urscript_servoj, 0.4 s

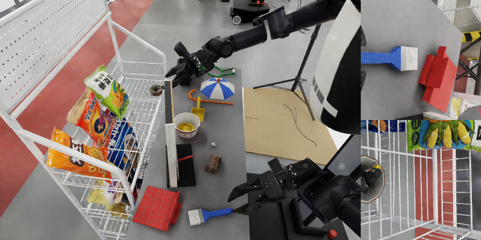R joints -35 -45 46 -84 -71 23 -29, 648 -309 89, 82 -3 -58, -3 -100 0, 91. L joints -2 60 -72 -123 54 -24 76, 311 254 46, 78 25 -58, 30 -95 0, 35. Camera 433 588 763, 9 -69 -71, -99 -13 -1
servoj([-0.6088, -0.7934, 0.8005, -1.4617, -1.2440, 0.3939, -0.5075]) # right
rq_move(8) # right
servoj([-0.0313, 1.0546, -1.2561, -2.1405, 0.9347, -0.4261, 1.3184]) # left
rq_move(161) # left

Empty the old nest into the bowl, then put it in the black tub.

servoj([-0.6079, -0.7859, 0.8048, -1.4526, -1.2390, 0.3883, -0.5035]) # right
rq_move(10) # right
rq_move(163) # left
